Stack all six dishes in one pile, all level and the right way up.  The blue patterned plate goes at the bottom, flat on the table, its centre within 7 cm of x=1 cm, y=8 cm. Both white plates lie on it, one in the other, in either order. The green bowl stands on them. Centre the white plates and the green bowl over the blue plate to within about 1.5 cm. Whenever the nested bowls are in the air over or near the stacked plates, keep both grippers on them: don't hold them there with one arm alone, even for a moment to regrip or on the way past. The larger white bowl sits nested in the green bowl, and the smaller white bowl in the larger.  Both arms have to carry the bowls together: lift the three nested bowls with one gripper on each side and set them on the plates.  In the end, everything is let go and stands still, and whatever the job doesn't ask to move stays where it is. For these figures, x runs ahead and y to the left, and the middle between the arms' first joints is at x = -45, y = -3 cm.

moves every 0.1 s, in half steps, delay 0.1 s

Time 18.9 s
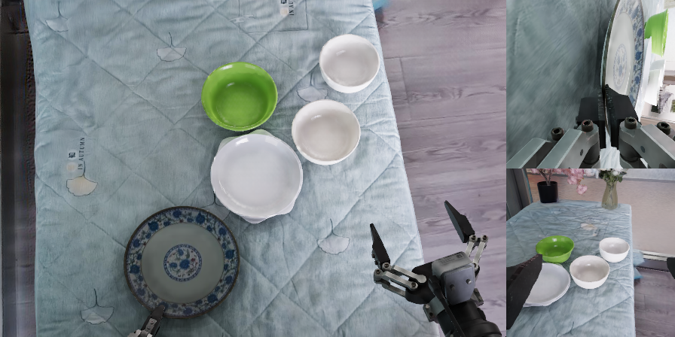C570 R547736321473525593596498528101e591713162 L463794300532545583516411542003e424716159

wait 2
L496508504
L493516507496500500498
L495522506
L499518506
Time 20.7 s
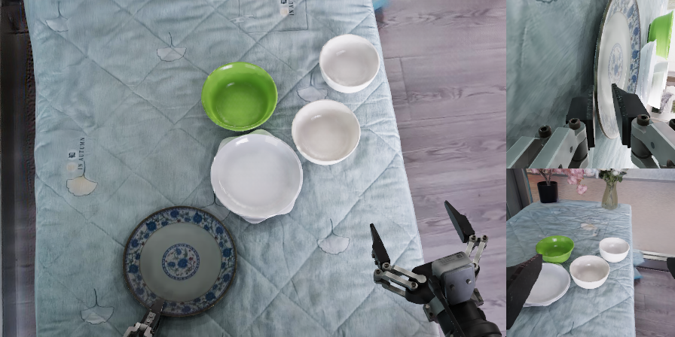C570 R547736321473525593596498528101e591713162 L462796300533546582517411543015e422715160

L489452471496520516500
L497428488494528521500
L523438553496532524507
L546468603496532524507
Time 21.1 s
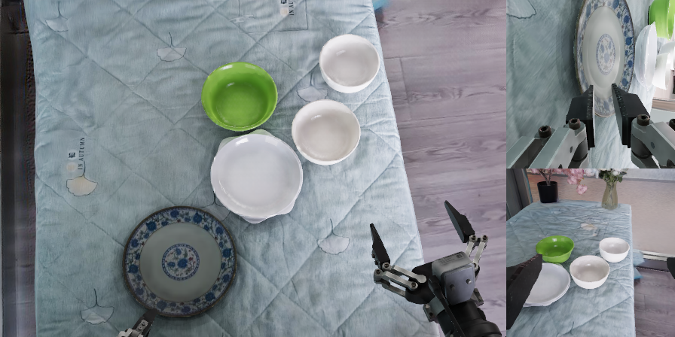C570 R547736321473525593596498528101e591713162 L461787299539556573536417543017e414712164

L557484632496532524510
L555492634496530524506
L551498628496528522506e514544656
L548504619496528522500
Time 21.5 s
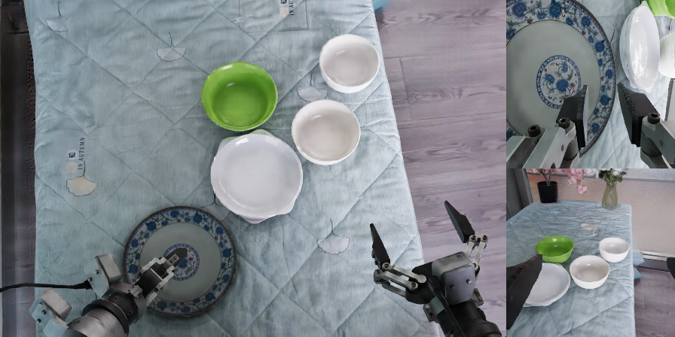C570 R547736321473525593596498528101e591713162 L473785324545565561557427536026e413721190

L536512598496522520500
L530512583496518516500
L520516556495514512500e491484592
L512510543497510508500e478474574
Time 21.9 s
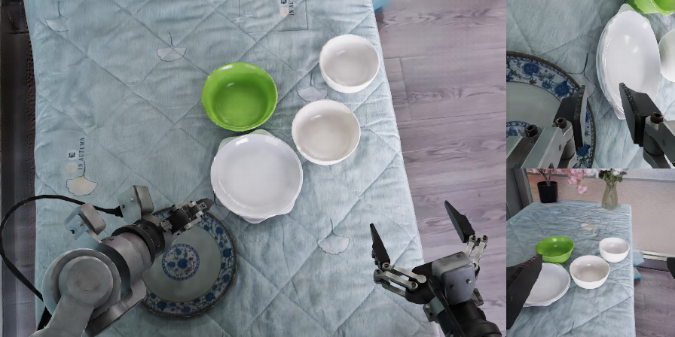C570 R547736321473525593596498528101e591713162 L481787340546571553569434530028e416723212

L500510520499506506500
L498508504
L496508496
L494506497
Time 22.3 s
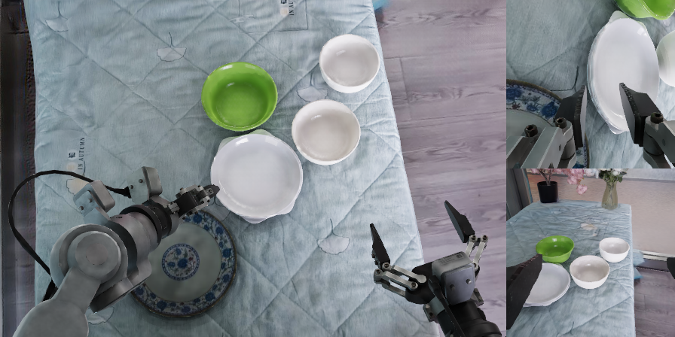C570 R547736321473525593596498528101e591713162 L481787343546572552571435528028e414721219

L496506498
L496506498
L496504498
L496504498
L496504498
L498504498
L498504498
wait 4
L501510506
L505522513
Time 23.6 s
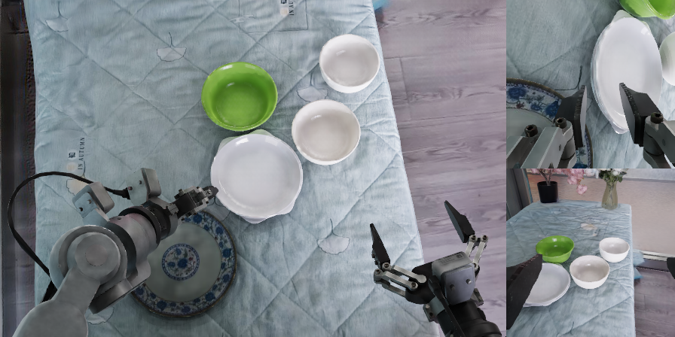C570 R547736321473525593596498528101e591713162 L480789343545573552571436528028e415721220

L510528517
L514528520e499490534
L514524520e494486536
L511520515
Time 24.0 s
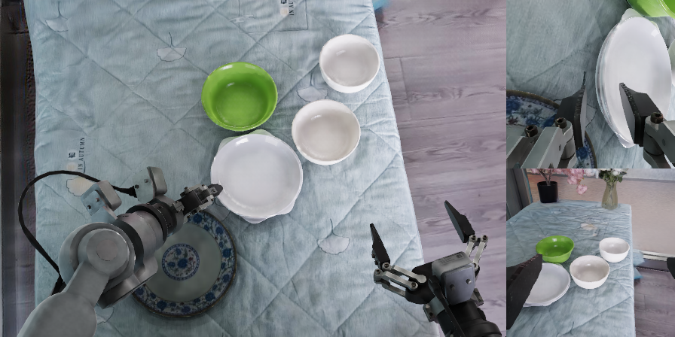C570 R547736321473525593596498528101e591713162 L483794346545573552571436528028e416721223

L509514513
L513510511
L507504509500498500472
L506500505500498500472e495492512
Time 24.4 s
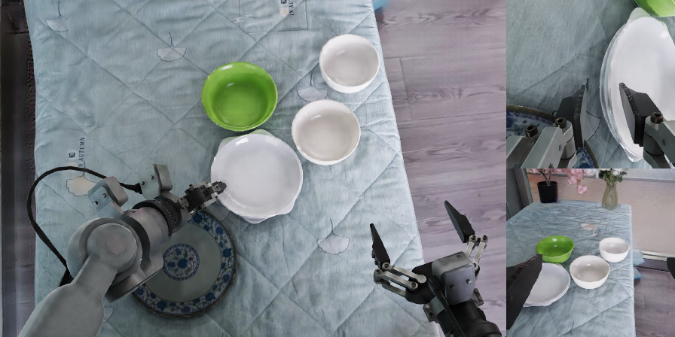C570 R547736321473525593596498528101e591713162 L484797348545573552571436529019e416720226

L504498502500500500482e491492509
L502500500500502502494
L500500500500502500494
L500500500500500500494
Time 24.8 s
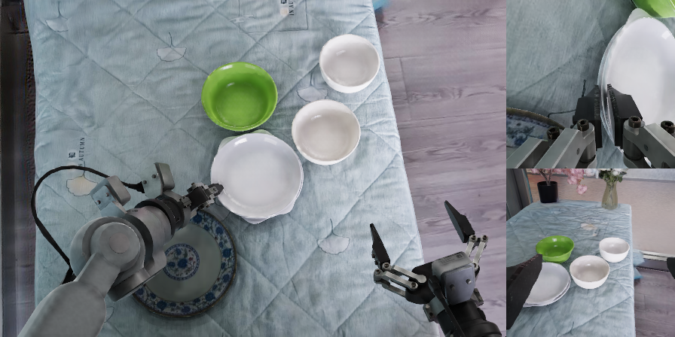C570 R547736321473525593596498528101e591713162 L484797348545573552571436528007e416720227

hold
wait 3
L494488483500490500494
L485476466500482500494
L475456431500466498494
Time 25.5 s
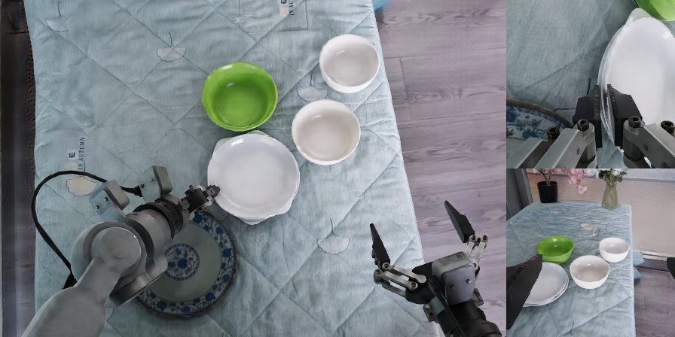C570 R547736321473525593596498528101e591713162 L481796345540574554570437534007e414720221

L467438412502454496494
L469450390505450494494
L466466384505448494494
L464488382502450496494
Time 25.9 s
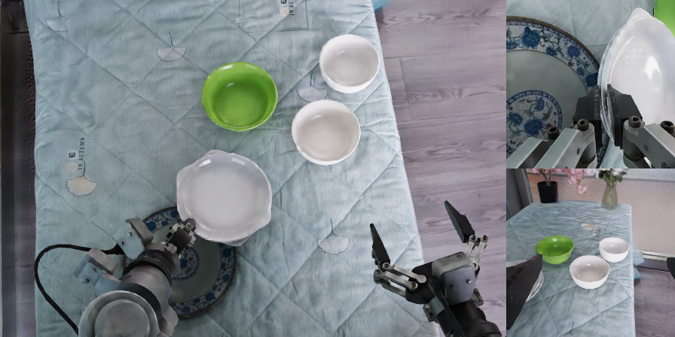C570 R547736321473525593596498528101e591713162 L471789325517573566552436557007e413722199

L463496392502452496494e530502384
L471506411500462496494e536502405
L477510427500468496494
L481508452502476498494
